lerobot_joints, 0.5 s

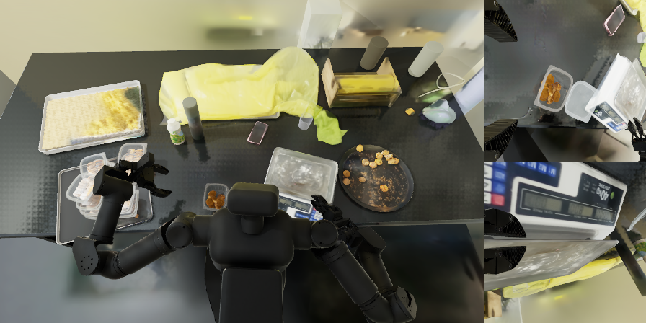R joints 76 -36 -38 -126 30 -31 2, 249 -317 115, 79 45 -41, 51 -14 85, 12. L joints 54 58 63 -128 30 33 -85, 265 363 212, 10 -66 -74, -94 -32 16, 105. Camera -190 31 1327, 46 1 -89, 3 -100 1
{"right_j1.pos": 75.9, "right_j2.pos": -35.9, "right_j3.pos": -38.4, "right_j4.pos": -126.5, "right_j5.pos": 29.9, "right_j6.pos": -30.7, "right_j7.pos": 2.0, "right_grip.pos": 12, "left_j1.pos": 53.7, "left_j2.pos": 58.2, "left_j3.pos": 63.2, "left_j4.pos": -127.8, "left_j5.pos": 29.7, "left_j6.pos": 32.9, "left_j7.pos": -85.2, "left_grip.pos": 100}

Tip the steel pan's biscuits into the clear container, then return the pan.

{"right_j1.pos": 78.8, "right_j2.pos": -33.8, "right_j3.pos": -41.7, "right_j4.pos": -126.1, "right_j5.pos": 30.0, "right_j6.pos": -34.4, "right_j7.pos": 1.0, "right_grip.pos": 26, "left_j1.pos": 53.7, "left_j2.pos": 58.2, "left_j3.pos": 63.2, "left_j4.pos": -127.8, "left_j5.pos": 29.7, "left_j6.pos": 32.9, "left_j7.pos": -85.2, "left_grip.pos": 100}
